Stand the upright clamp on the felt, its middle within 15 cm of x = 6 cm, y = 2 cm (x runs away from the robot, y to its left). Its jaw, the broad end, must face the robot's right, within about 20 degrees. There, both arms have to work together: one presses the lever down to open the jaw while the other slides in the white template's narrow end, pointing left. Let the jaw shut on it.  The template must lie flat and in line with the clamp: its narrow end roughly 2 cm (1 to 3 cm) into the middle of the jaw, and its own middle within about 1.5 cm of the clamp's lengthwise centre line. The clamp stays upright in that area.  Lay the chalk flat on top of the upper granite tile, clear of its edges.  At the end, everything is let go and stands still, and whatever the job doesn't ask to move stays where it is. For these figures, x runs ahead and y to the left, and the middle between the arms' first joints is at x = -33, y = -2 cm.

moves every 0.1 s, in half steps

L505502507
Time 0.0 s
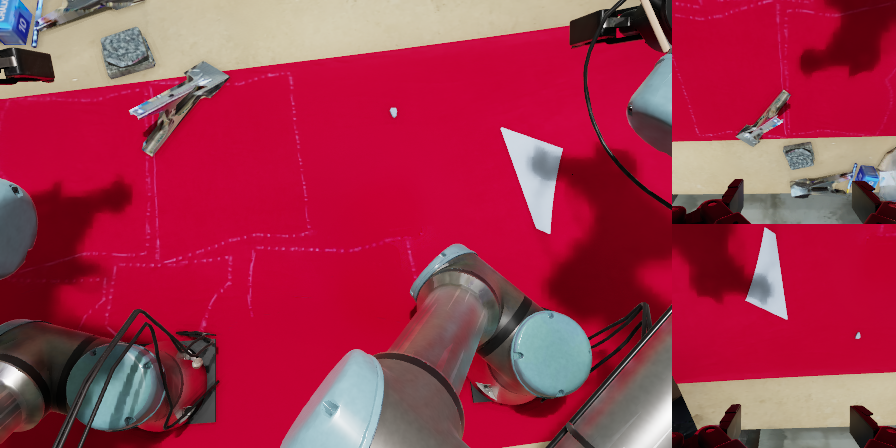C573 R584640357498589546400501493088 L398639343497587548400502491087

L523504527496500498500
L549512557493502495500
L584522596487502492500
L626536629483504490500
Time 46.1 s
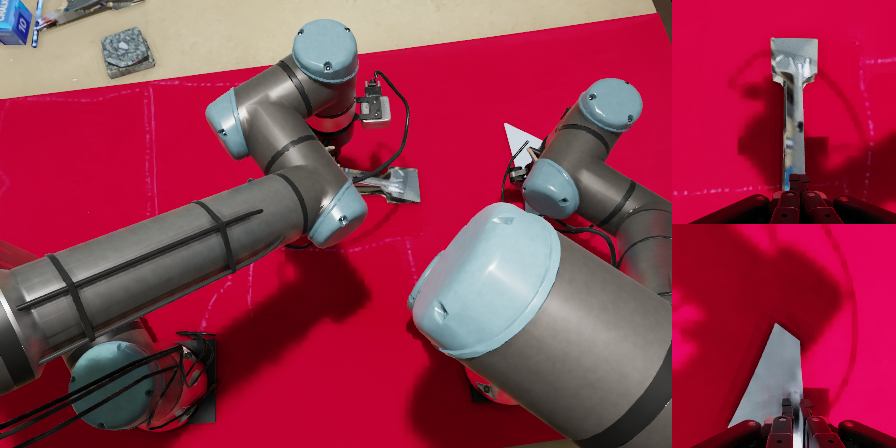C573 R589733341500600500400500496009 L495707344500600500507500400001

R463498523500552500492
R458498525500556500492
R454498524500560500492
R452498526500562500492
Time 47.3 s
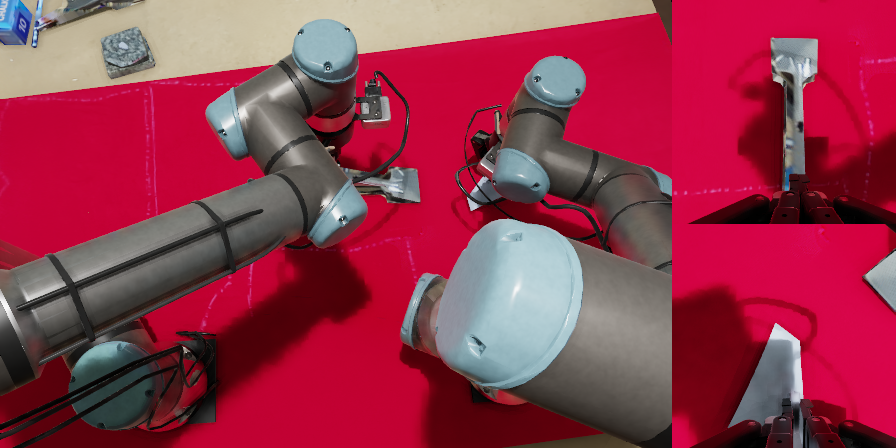C573 R571733349500600500427500569009 L495707344500600500507500400001

R443500517500562500492
R446500515500558500492
R448500513500554500492
R452500512500550500492
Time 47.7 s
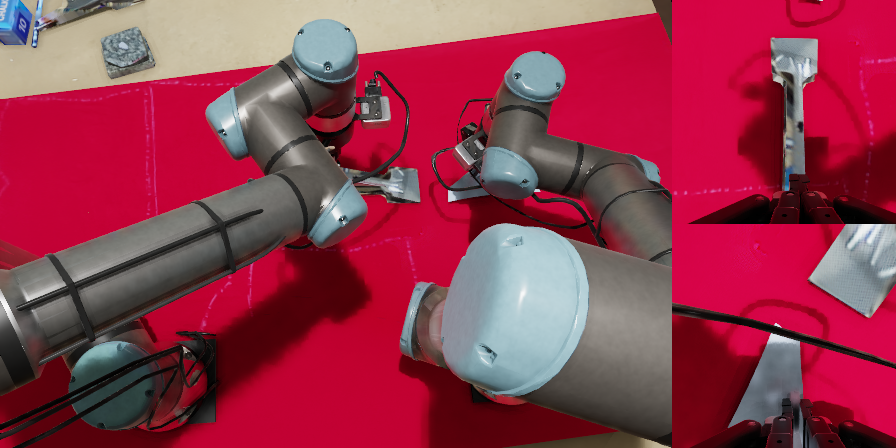C573 R565733351500600500446500584009 L495707344500600500507500400001

R456500510500544500492
R462498509500540500492
R469498508500534500492
R475498505500526500492
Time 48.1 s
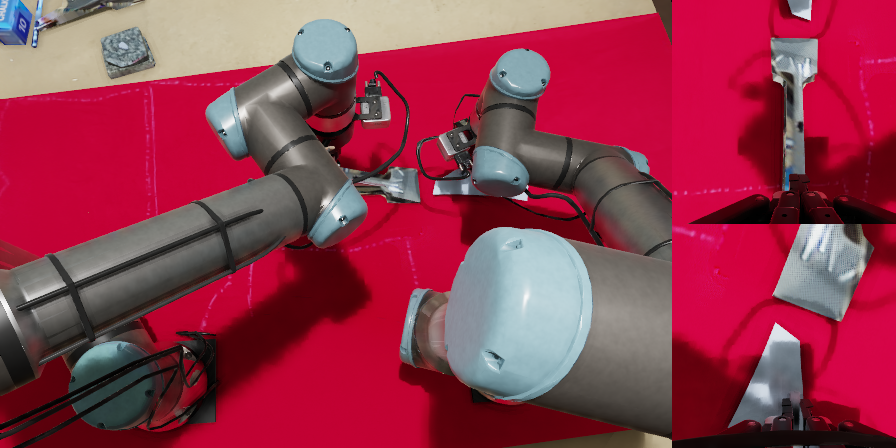C573 R560733352500600500460500592009 L495707344500600500507500400001

R481498504500518500492
R488500502500512500492
R492500501500506500492
R496500501
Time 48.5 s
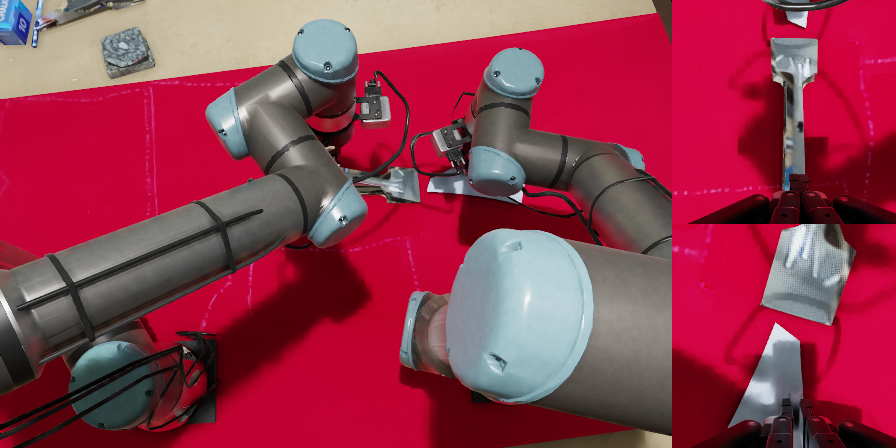C573 R558733352500600499468500595009 L495707344500600500507500400001

hold
hold
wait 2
L490504497500502500500
L482510496500504500500
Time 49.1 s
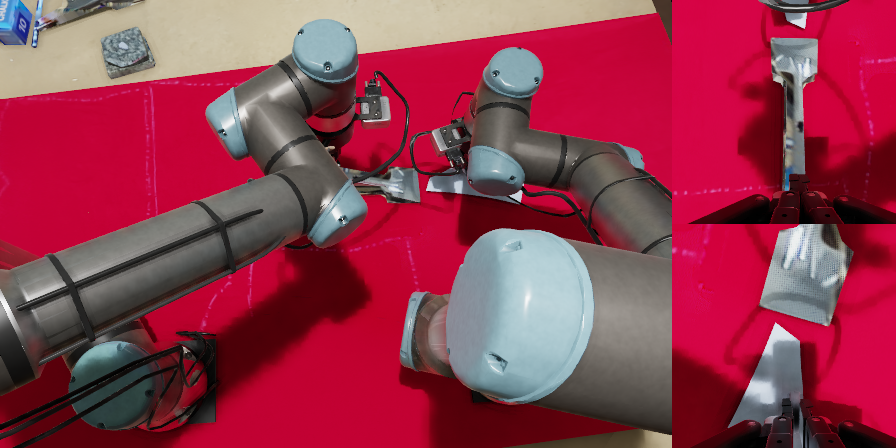C573 R558733352500600500468500595009 L494707344500600500507500400001

L480510495
L478512497
L476512497
L478512497
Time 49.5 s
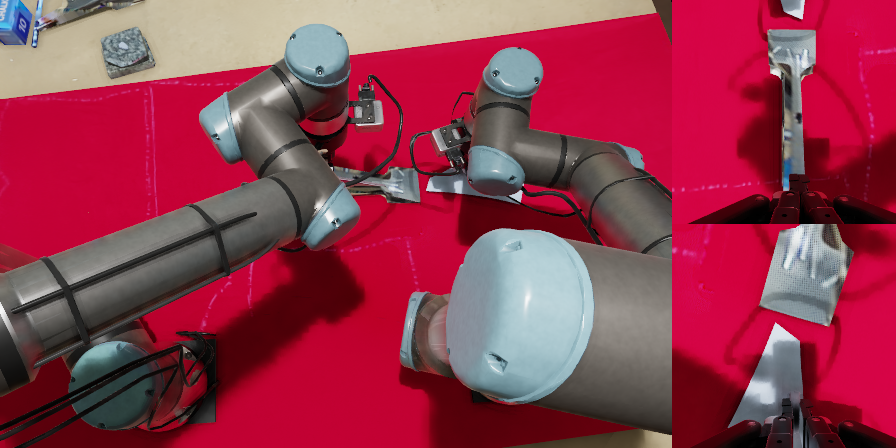C573 R558733352500600500468500595009 L492708343500600500505500400001

L478512499
L478510499
L480510499
L482510500
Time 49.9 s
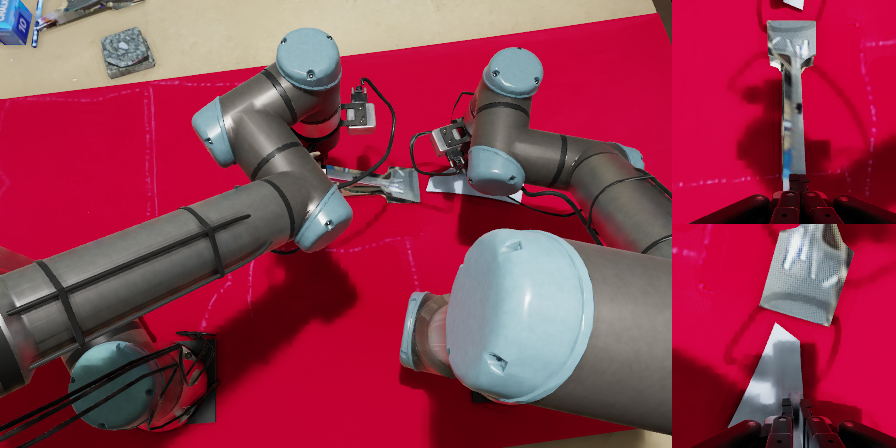C573 R558733352500600500468500595009 L489710343500600500505500400001

L482508500
L484510498
L484508498
L486508498
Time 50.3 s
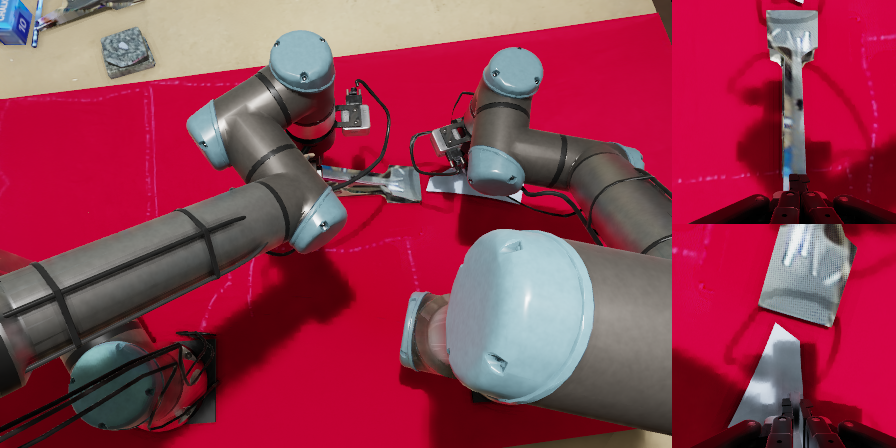C573 R558733352500600500468500595009 L487711343500600500505500400001

L488508498
L488508498
L488506498
L490506499
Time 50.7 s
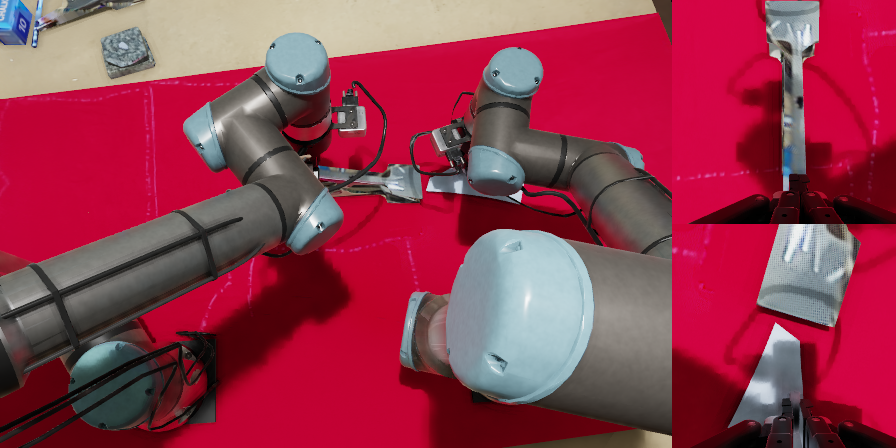C573 R558733352500600500468500595009 L486712343500600500505500400001

L490506499
L492506499
L492506499
L492506499
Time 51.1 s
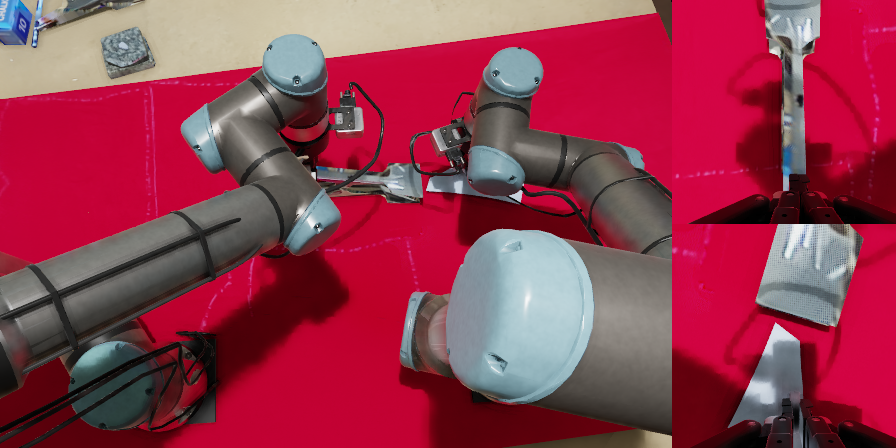C573 R558733352500600500468500595009 L485712343500600500505500400001

L492506499
L492506499
L492506499
L492506499
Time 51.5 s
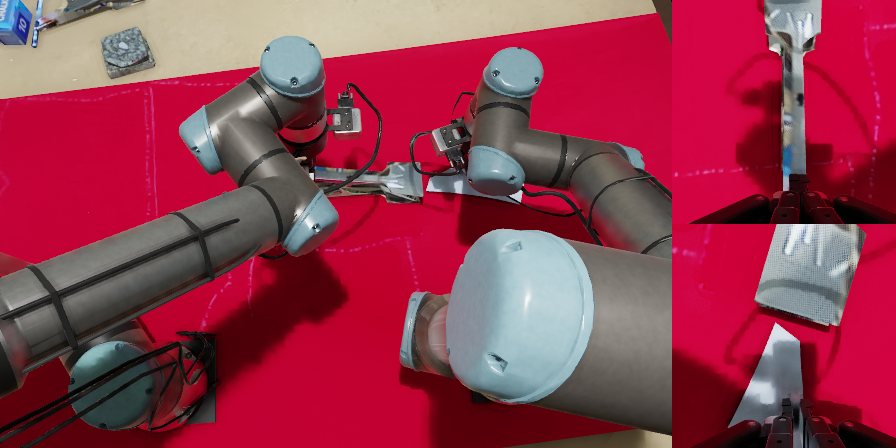C573 R558733352500600500468500595009 L484713343500600500505500400001

L492506499
L492504499
L494504499
L496502499
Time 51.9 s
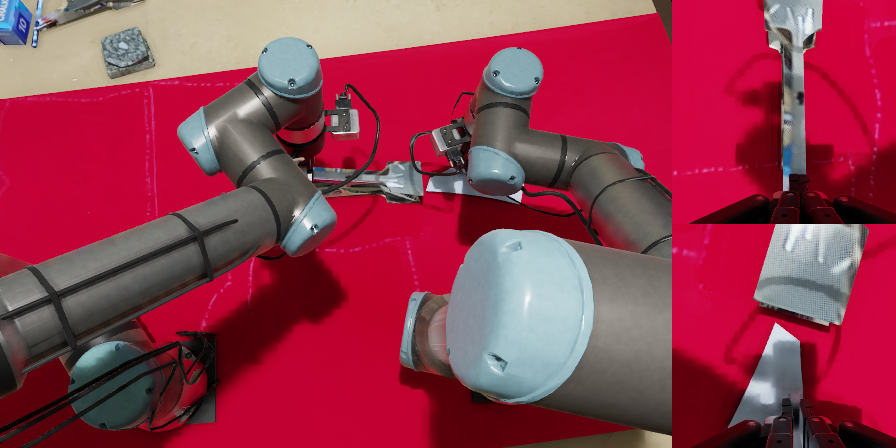C573 R558733352500600500468500595009 L484713343500600500505500400001

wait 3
R492500499
R484500500
R478500499
R474502501
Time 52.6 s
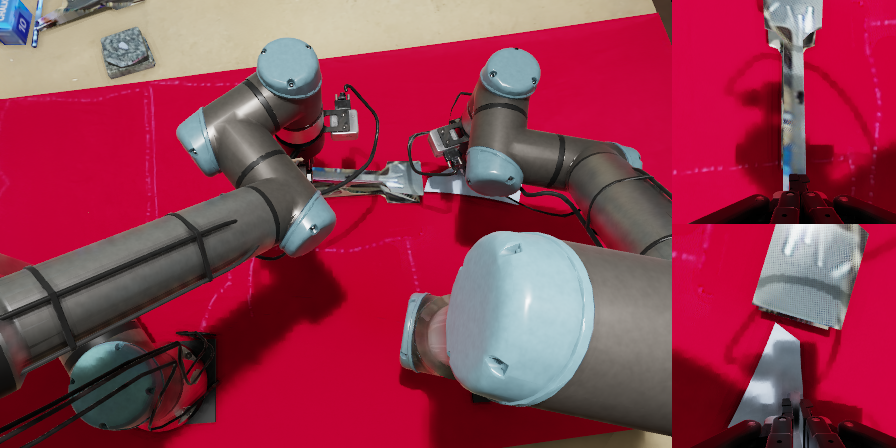C573 R557733352500600499468500595009 L483713343500600500505500400001

R474504501
R475504503
R477504503
R480506501
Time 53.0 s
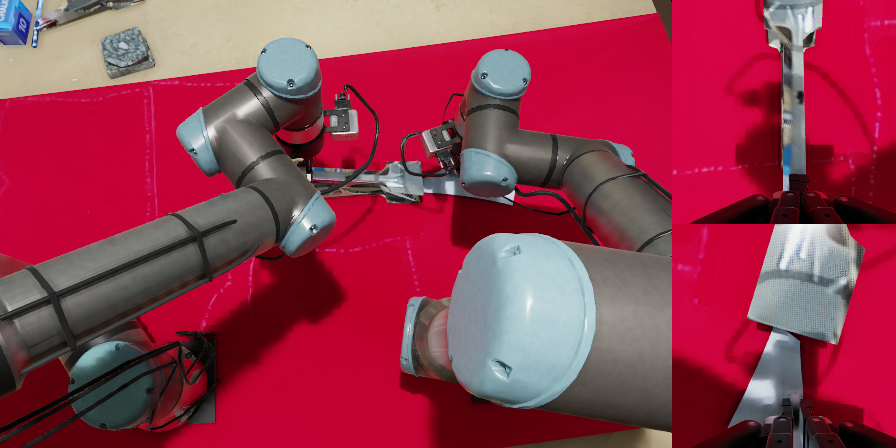C573 R554734352500600499468500595009 L483713343500600500505500400001

R482508502
R484508502
R486510502
R488510500
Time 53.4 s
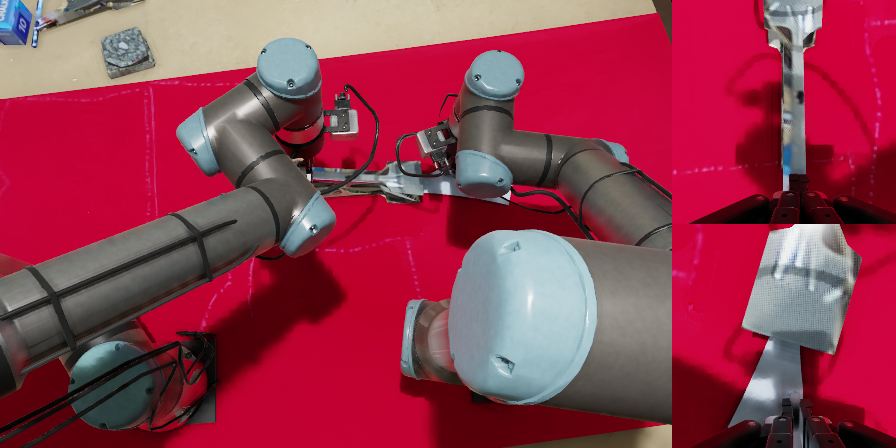C573 R552734352500600500468500595009 L483713343500600500505500400001

R488510500
R490508499
R492508499
R492506499
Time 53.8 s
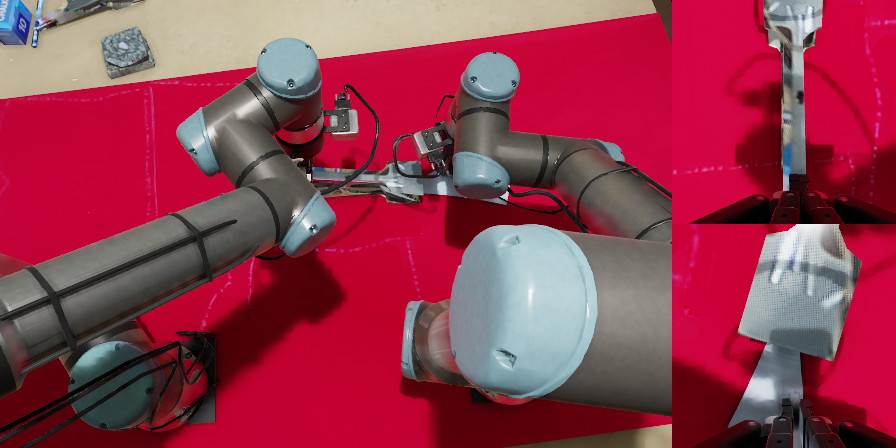C573 R551735352500600500468500595009 L483713343500600500505500400001

R492506499
R492506499
R492506499
R492506499
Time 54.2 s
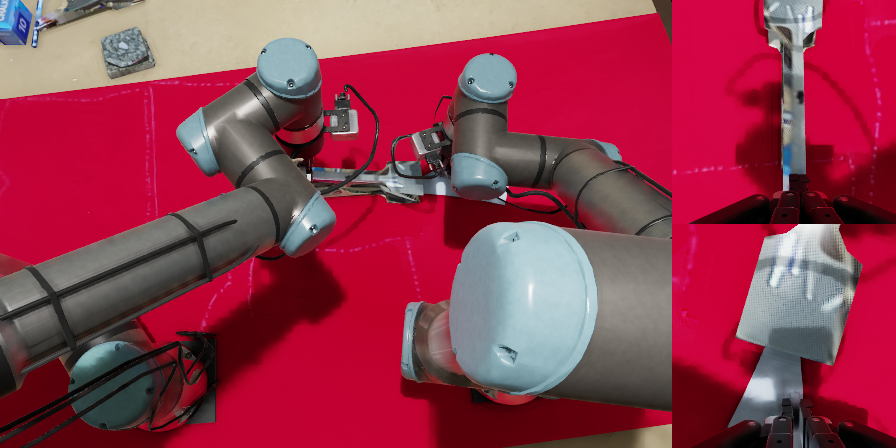C573 R550736352500600500468500595009 L483713343500600500505500400001

R492506499
R492506499
R492506499
R492506499
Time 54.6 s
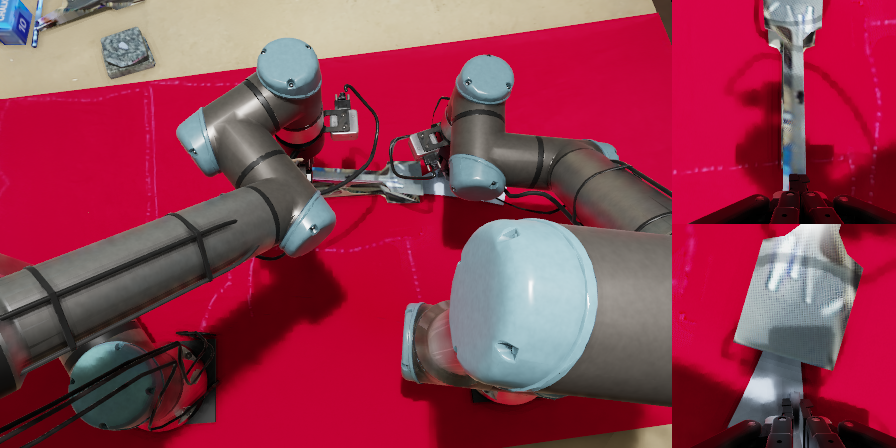C573 R549737352500600500468500595009 L483713343500600500505500400001

R492506499
R494506499
R496504499
hold
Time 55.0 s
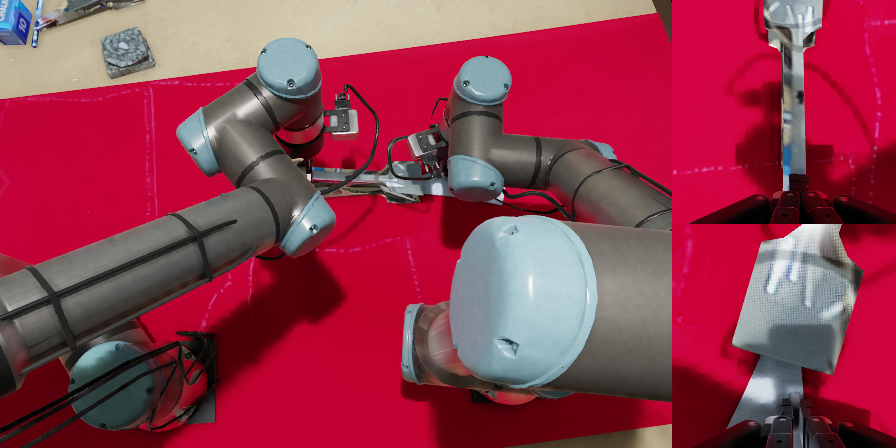C573 R549737352500600500468500595009 L483713343500600500505500400001

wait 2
L506494501
L514490502
L520486501
L524484501
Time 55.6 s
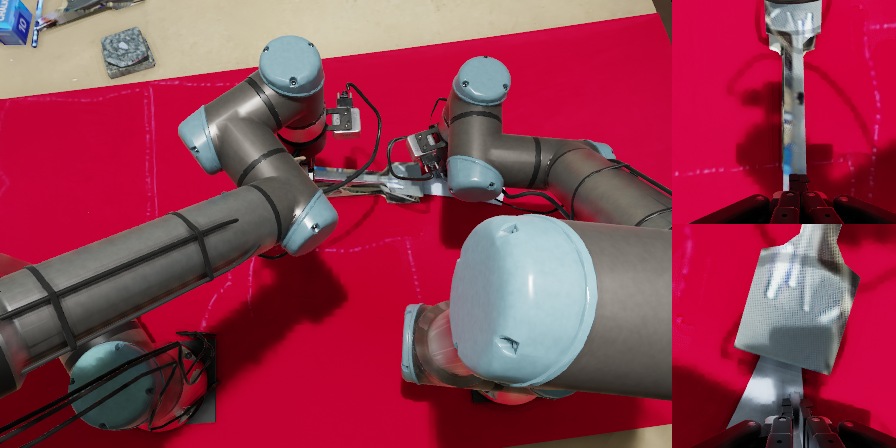C573 R549738352500600500468500595009 L485712343500600500505500400001

L526484501
L526484501
L524488501
L520490501
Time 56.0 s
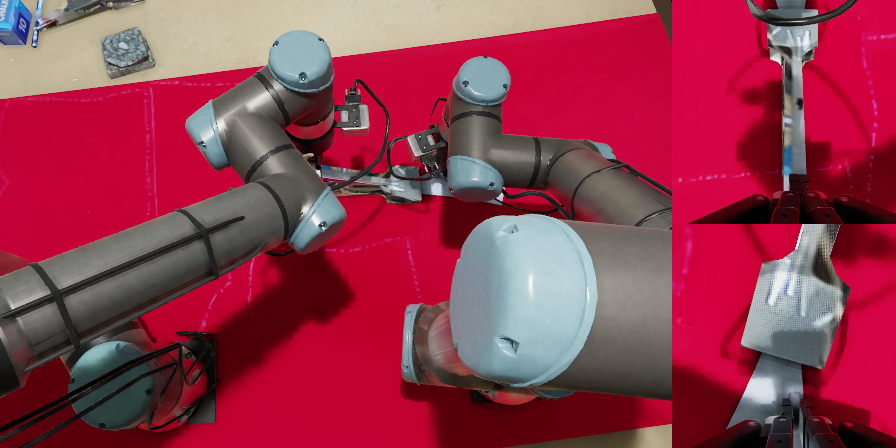C573 R549738352500600500468500595009 L488710343500600500505500400001

L516492500
L512494500
L508484499
L506474499
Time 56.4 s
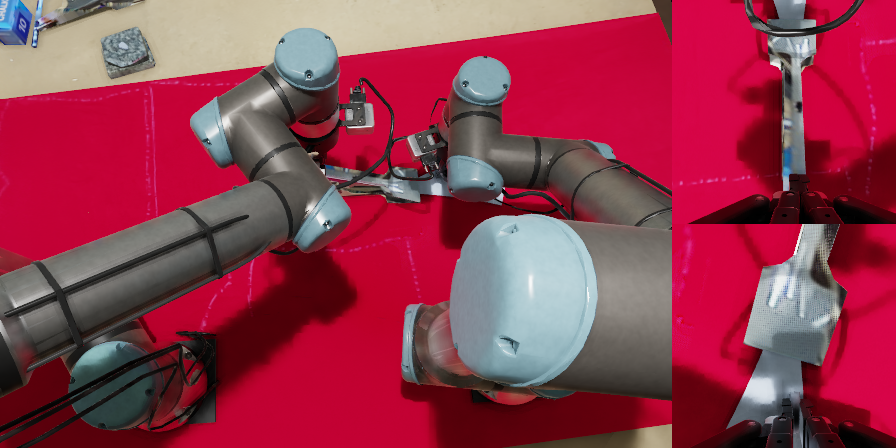C573 R549738352500600500468500595009 L489709343500600500505500400001

L504476501
L504478501
L502486500
L502492500
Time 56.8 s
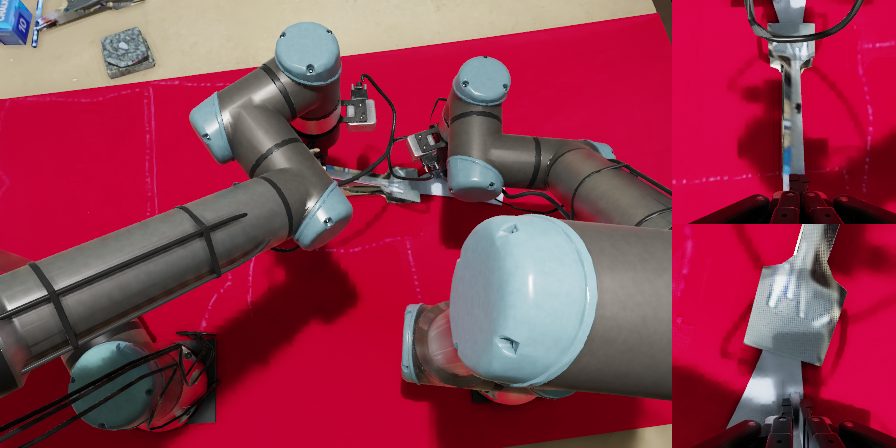C573 R549738352500600500468500595009 L489707343499600500505500400001

L502494500
L502496500
hold
hold
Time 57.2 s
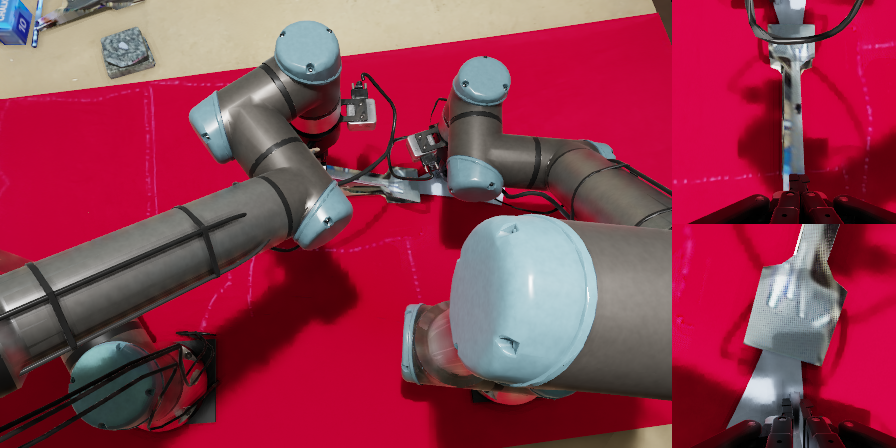C573 R549738352500600500468500595009 L489707343500600500505500400001

R500496500500502500540 L500496500500500498540
R500494500500502500540 L500494500500500500540
R500456500500502500540 L500456500500500500540
R500418502500500500540 L500420500500500500540
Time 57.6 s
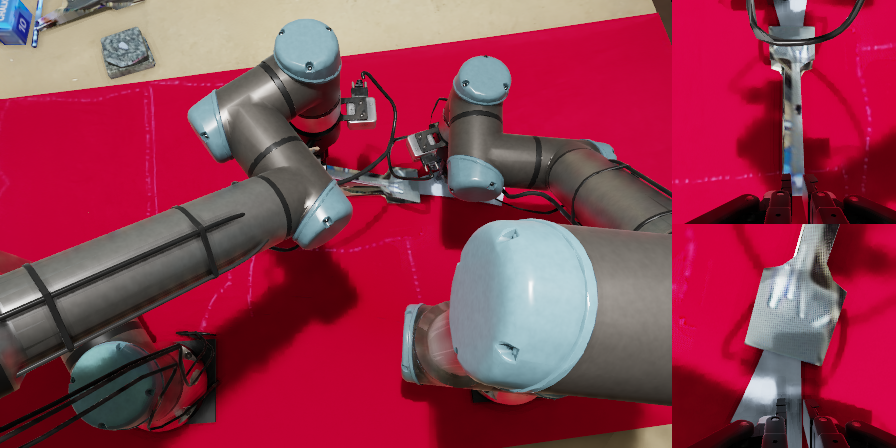C573 R548736352500600499468501595025 L490705343500600500505500400020

R500382502502500500532 L500386500500500500538
R500360502502500500518 L498362500500500500523
R500386502 L498390500500500500509
R500420500 L498422498500500500510
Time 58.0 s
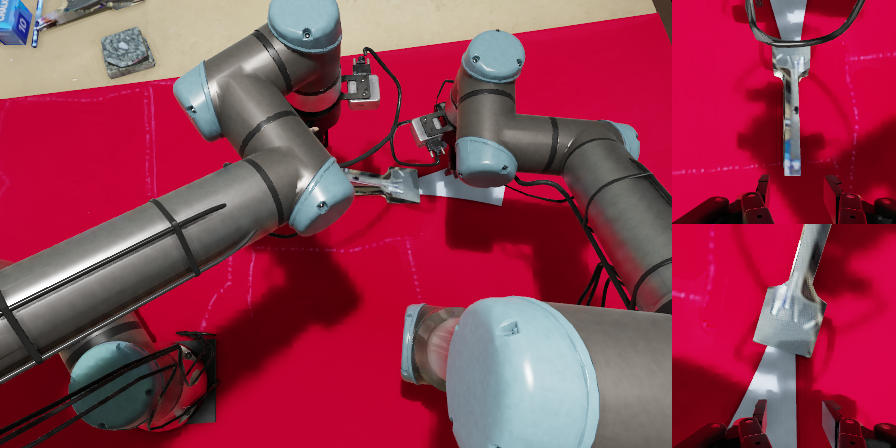C573 R548722352500600500468500595050 L490691343500600500505500400049

R500454500 L498456498
R500476500 L498478500
R500488502 L500490500
R500494502
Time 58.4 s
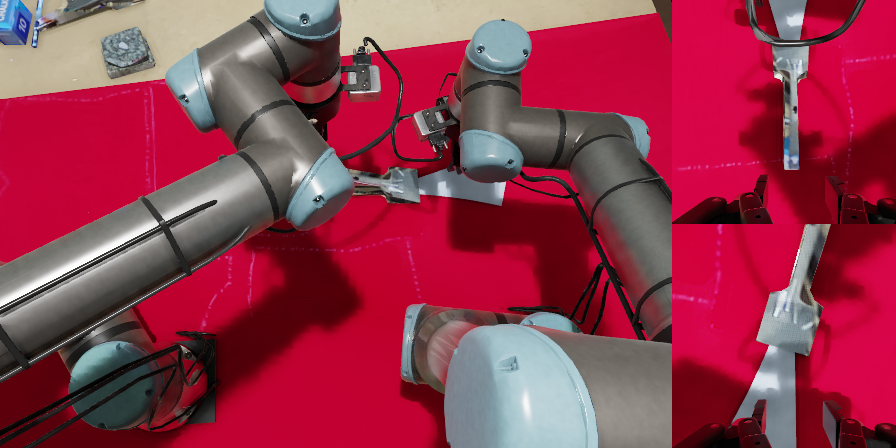C573 R548718352500600500469500595050 L490686343500600500505500400050

R500496502
hold
hold
hold
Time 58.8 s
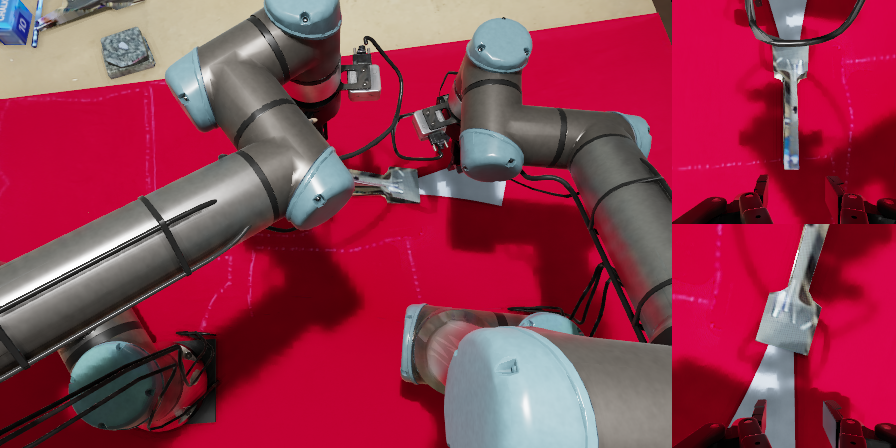C573 R548717352500600500469500595050 L490686343500600500505500400050

hold
hold
hold
hold
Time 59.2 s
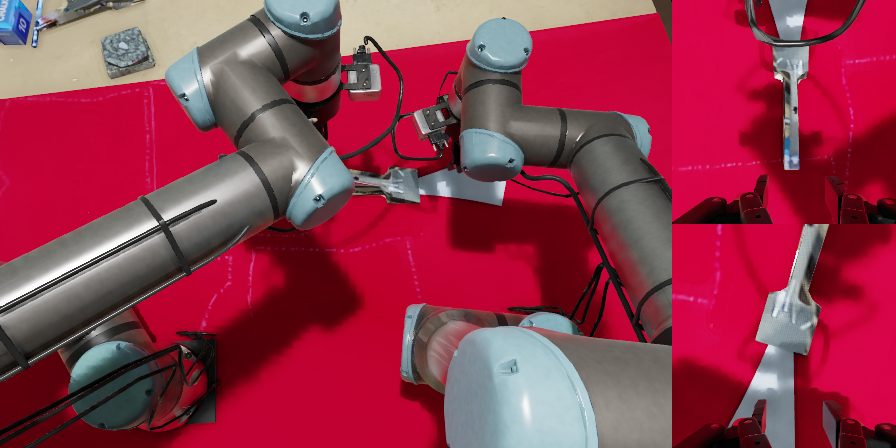C573 R548717352500600500468500595050 L490686343500600500505500400050

hold
hold
hold
hold
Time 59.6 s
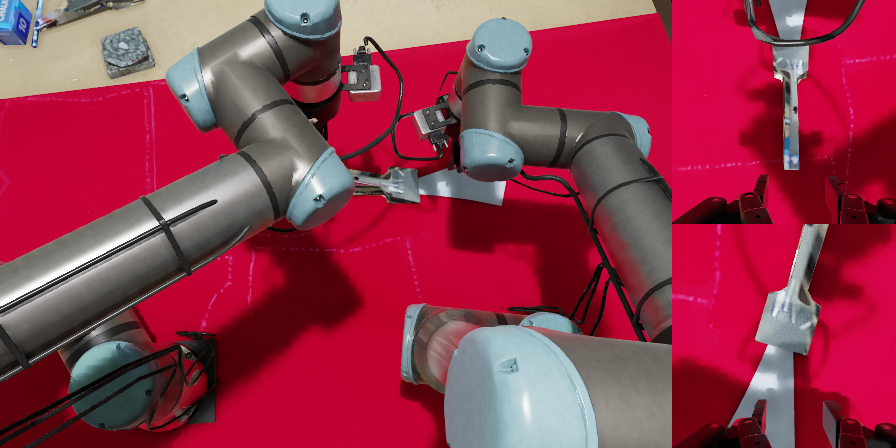C573 R548717352500600500468500595050 L490686343500600500505500400050

hold
hold
hold
hold
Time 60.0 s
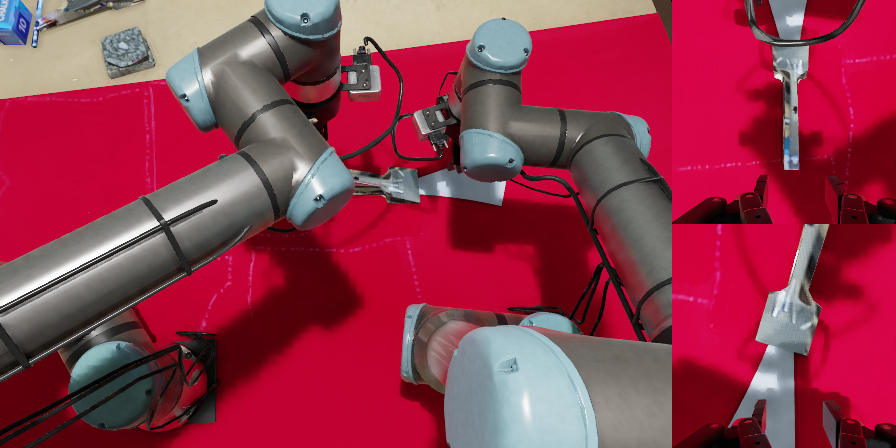C573 R548718352500600500468500595050 L490686343500600500505500400050

done
